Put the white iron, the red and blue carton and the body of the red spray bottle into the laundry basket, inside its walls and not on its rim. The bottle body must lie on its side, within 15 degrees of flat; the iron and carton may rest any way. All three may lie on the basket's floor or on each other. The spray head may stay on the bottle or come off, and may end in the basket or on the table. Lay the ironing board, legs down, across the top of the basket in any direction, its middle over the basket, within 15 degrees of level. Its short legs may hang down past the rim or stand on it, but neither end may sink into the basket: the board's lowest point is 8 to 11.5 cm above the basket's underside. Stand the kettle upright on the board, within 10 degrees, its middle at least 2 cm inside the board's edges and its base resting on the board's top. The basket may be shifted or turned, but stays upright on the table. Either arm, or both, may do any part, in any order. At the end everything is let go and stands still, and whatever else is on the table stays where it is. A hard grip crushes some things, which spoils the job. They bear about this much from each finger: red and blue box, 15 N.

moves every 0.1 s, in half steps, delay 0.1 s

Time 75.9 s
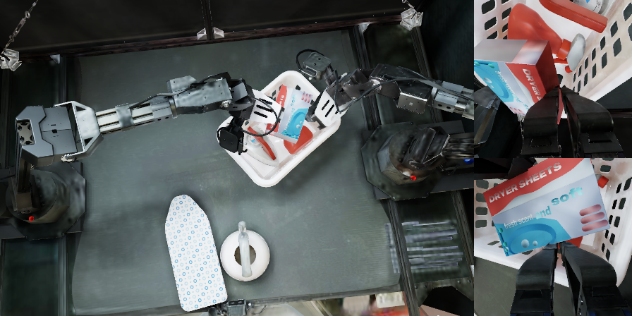C575 R538722332452588501557531576000 L518724340545588517418533546000

R494548499 L512556469500506502500
R494544501 L512554471500506502500
R494540501 L512548469500506500500
R494536499 L512542469500506500500
R496526499 L512532467500506500500
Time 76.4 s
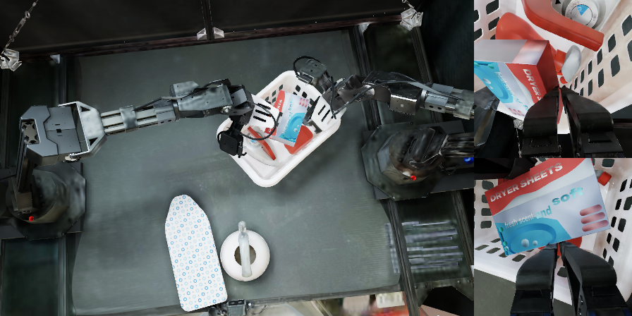C575 R538729332452588500557531576000 L517731340545588517418533546000

R494524499 L512530467500506502500
R496526499 L512532467500506502500
R496528499 L512534467498506502500
R498528500 L514532468500506500500
R498524500 L515530466500506500500
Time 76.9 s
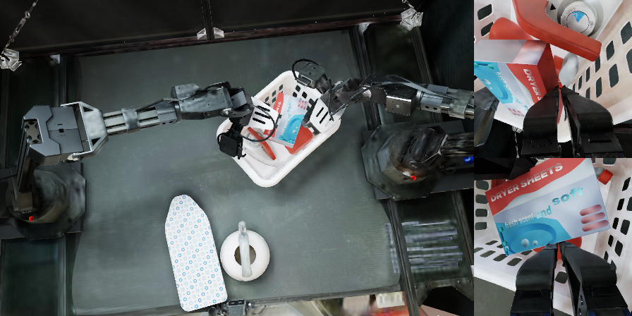C575 R537732332452588500557531576000 L517735340544588517418533546000

R498520500 L512524467500506500500
R498516500 L513520465500506500500
R496512499 L512516467500506500500
R498512500 L512514467500506500500
R498512500 L512514467500506500500
